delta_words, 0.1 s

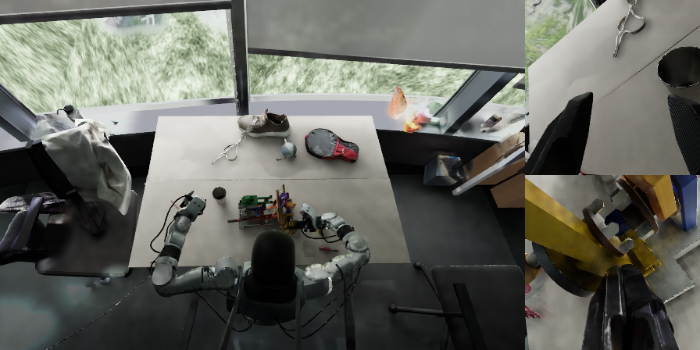R 164 1116 329, -81 58 3, 37 48 80, 0. L -231 998 413, 21 42 88, 78 47 -42, 53. Camera 1154, 2 89 46, 100 -2 0

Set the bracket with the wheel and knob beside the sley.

R right 7 up 1 near 1 tipleft 1 L right 0 open 1
